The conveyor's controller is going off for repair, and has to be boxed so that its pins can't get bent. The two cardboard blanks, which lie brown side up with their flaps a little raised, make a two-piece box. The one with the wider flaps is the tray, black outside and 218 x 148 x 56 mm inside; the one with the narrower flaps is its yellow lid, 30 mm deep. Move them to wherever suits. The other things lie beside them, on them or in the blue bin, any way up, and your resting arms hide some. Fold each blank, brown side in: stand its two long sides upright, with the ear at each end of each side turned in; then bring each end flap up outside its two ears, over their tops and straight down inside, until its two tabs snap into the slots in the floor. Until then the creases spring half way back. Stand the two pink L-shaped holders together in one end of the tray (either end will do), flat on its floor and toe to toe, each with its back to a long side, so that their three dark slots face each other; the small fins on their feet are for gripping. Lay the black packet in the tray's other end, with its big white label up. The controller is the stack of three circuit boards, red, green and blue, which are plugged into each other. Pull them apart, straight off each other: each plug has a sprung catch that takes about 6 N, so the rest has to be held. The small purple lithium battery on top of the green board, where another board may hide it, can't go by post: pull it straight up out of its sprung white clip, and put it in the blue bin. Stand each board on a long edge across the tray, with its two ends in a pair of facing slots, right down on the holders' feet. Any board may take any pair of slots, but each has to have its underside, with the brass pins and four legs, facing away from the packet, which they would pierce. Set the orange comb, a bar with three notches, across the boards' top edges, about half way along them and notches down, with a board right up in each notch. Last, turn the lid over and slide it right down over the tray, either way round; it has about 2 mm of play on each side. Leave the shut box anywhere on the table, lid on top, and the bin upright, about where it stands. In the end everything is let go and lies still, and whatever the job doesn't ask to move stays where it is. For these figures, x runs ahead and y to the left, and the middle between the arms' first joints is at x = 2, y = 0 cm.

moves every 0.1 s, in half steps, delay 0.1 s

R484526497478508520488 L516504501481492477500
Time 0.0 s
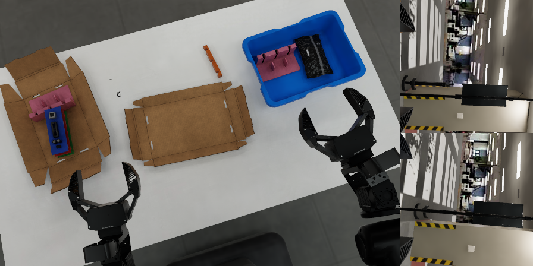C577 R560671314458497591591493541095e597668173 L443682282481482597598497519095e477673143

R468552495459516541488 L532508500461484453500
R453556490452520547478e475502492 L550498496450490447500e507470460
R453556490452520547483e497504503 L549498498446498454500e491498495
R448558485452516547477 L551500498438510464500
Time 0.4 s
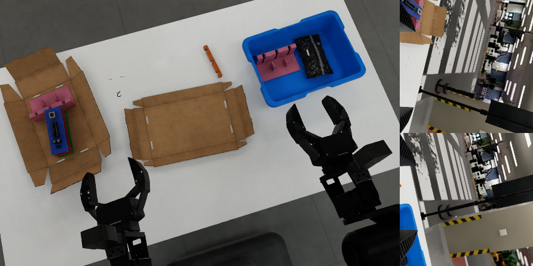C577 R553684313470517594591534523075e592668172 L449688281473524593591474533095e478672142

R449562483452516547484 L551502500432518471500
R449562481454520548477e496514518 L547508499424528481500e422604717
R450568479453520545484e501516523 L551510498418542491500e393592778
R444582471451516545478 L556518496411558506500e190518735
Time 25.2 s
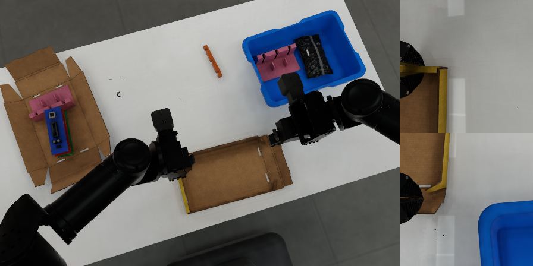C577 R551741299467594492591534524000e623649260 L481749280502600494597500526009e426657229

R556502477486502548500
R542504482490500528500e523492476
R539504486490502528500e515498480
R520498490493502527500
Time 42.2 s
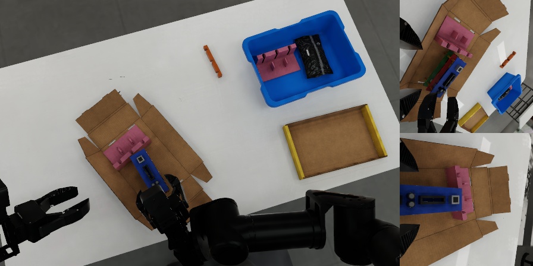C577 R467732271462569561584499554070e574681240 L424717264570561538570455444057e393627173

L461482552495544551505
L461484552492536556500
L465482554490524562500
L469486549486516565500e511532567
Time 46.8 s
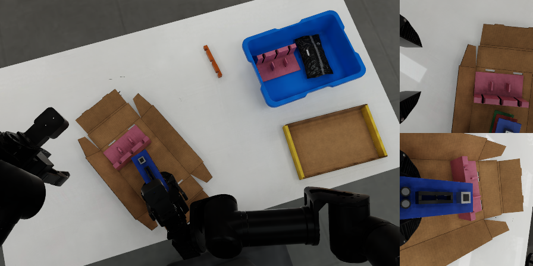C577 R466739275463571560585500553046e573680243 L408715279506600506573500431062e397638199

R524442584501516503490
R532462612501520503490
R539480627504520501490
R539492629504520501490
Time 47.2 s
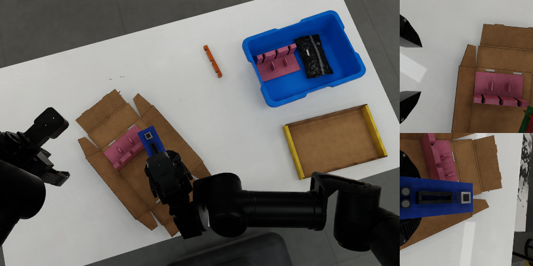C577 R473732294470570565591500542046e575677249 L408715279506600506573500431062e397638198

R539502627502520501490 L528502516513530500500
R539504627502520501490 L558504534523560501500
R542514626502520501490 L566510529520570503500
R541522624500520500490 L561514525515572505500
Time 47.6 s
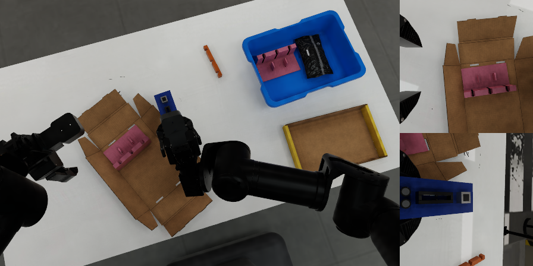C577 R480734316477570568595500532046e574675254 L416715285508599515550509414062e397638197

R536542611500520500490 L556518523510574508500
R530558603502518501490 L550520526506574508500
R519542557500512500490 L550526527501574511500
R507510522 L548530527498572512500
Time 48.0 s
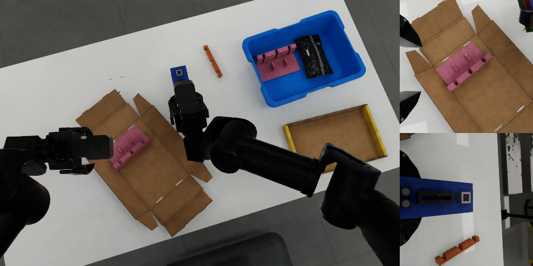C577 R487743336486570570598500520046e568672258 L429718291512598517497517402062e398639200

R490492503 L547538529495572515500
R491492501 L545544530492572518500
R493492502 L549566531487570521500
R495494503e502490513 L548582533484568522500e592530616
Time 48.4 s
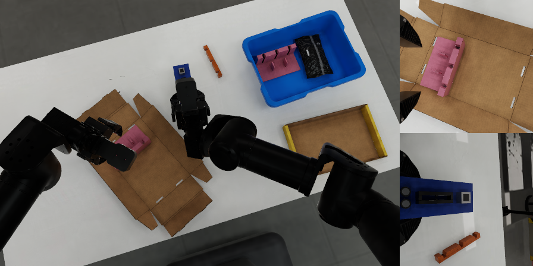C577 R488744338487570570598500519046e567671258 L441729297506600506439508421062e406643216

R497496501e502490513 L528554518489538515500e563522570
R503500503 L503516505494508504500
R506504502 L487500500
hold
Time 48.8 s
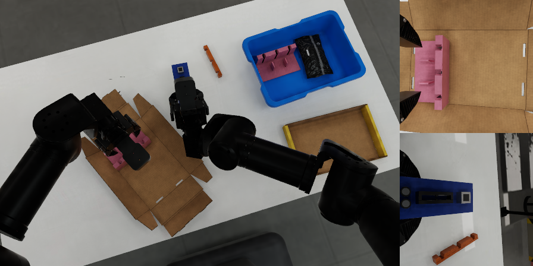C577 R487743338486570571598500519046e567671260 L445736299500600500426500432062e415645227

hold
hold
hold
hold
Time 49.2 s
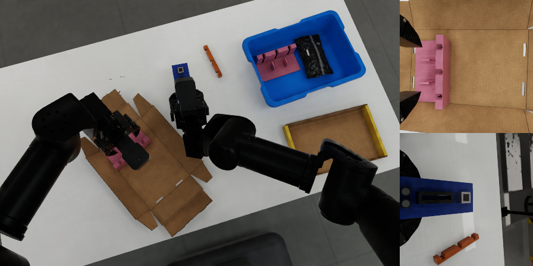C577 R487743338486570570598500519046e567671260 L444735299500600500426500432062e415645227

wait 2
R500504500
R501510498503498499490
R499512497
R496514494
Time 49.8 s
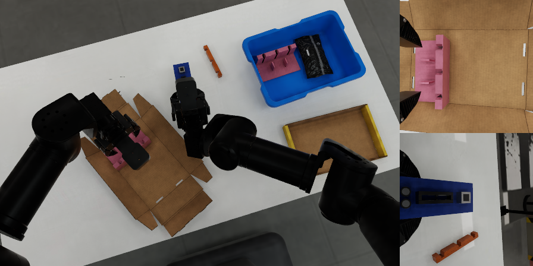C577 R488745338487569571598499519046e567671260 L444735299500600500426500432062e415645227

R495514496
R494514494
R496510494
R493504496
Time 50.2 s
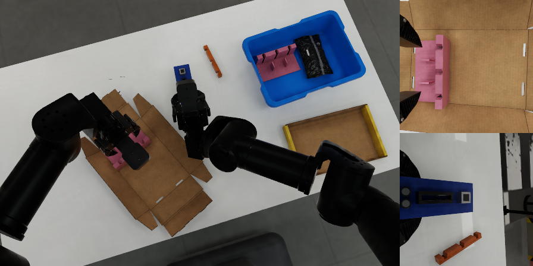C577 R488747338487569571598499519046e566671259 L445735299500600500426500432062e415645227

R495502496
R496502494
R496502494
R496502494
R496502494
R495502496
R497502497
hold
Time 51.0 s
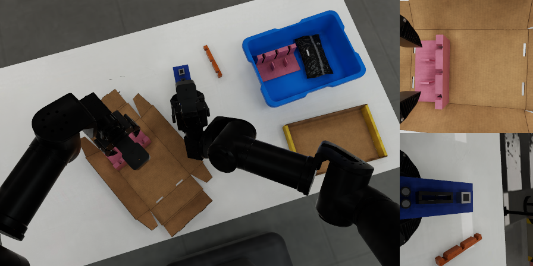C577 R487747338486569571598500519046e566671259 L444735299500600500426500432062e415645227

hold
hold
R500502500500500500523 L496528499
R500502500500500500523 L492556497500498500500
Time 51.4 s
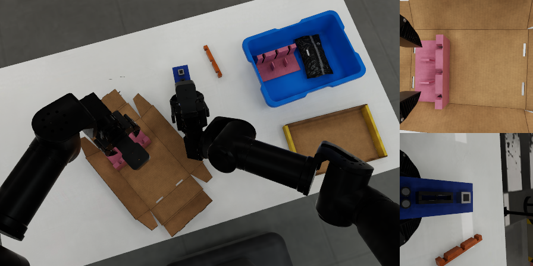C577 R487747338486569571598500519048e566671259 L444737300500600500427500432062e416646228

R500500500502500501520 L496564494
R499498502502500501508 L499554497
R503478492 L500540500
R504462487 L503528499
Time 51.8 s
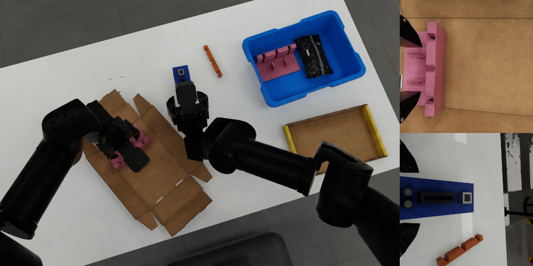C577 R487746337486569571598499520068e567671259 L443748299500600500427500431062e419649229

R503458486 L504520499
R501476492e519492513 L504512501
R502480494e516490516 L504504501
R505476497 L504500501
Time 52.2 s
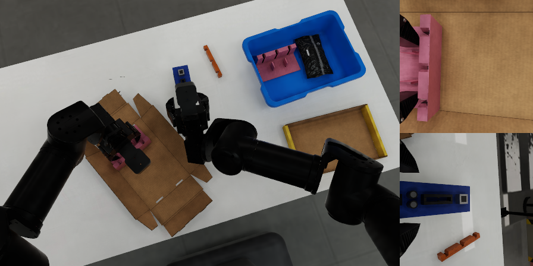C577 R488741334486569571598500519068e571671260 L442751299500600500427500431062e421650230

R501476496 L506498502
R501482496 L506500502
R503484497 L503500503
R505484497
